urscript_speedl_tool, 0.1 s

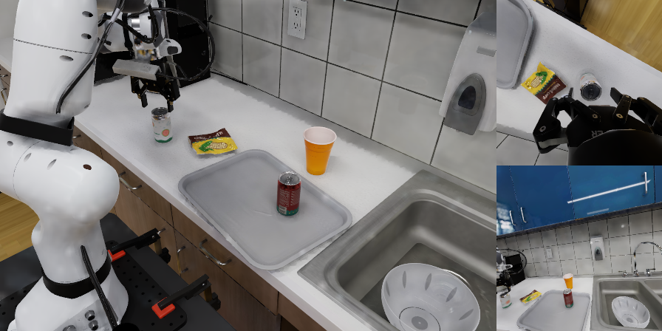R -275 606 1144, 1 100 0, -93 1 36, 88. Camera 724, 0 58 81, 100 0 0

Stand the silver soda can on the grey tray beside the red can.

speedl(in_tool([-0.002, -0.004, -0.009, 0.00, 0.00, 0.00]), a=5)
rq_move(0)
